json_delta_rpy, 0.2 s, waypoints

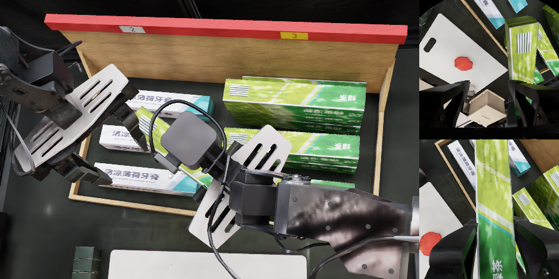R 116 -86 248, 31 50 -81, 83 -56 -3, 33. L 124 23 305, -18 -19 -97, 71 -70 1, 53. Camera -17 -214 850, 29 22 -93, 6 -98 -21

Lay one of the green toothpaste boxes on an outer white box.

{"right": {"position": {"x": -23.4, "y": 50.6, "z": 11.7}, "rotation": {"roll": 1.2, "pitch": -2.9, "yaw": -6.9}, "grip": 0.42}, "left": {"position": {"x": 0.1, "y": 0.8, "z": -1.3}, "rotation": {"roll": 0.1, "pitch": -0.2, "yaw": -0.4}}}
